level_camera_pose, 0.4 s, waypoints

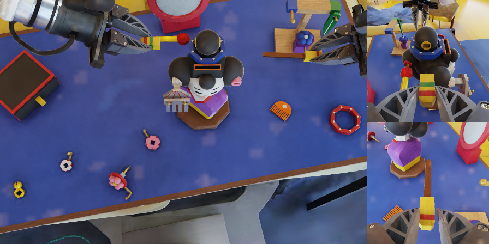R 276 703 399, -78 63 3, 3 -2 100, 17. L -67 597 366, 82 57 0, 1 -1 -100, 17. Camera 1036, 0 94 34, 100 0 0
R569676350422563503503498600017 L483649341582557500501499400017

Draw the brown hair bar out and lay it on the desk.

R570689351424565504505500600003 L483649341582557500501499400000
